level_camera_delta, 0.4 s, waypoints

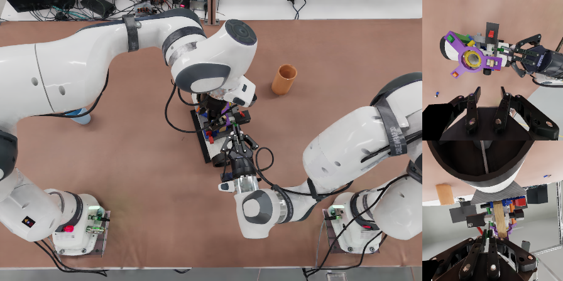R 79 785 340, -14 -1 99, -98 -15 -14, 8. L -21 715 337, -21 98 -6, 42 3 -91, 52. Camera 1038, 0 94 35, 100 0 0

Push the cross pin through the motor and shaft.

R498505502500500500492 L500500500
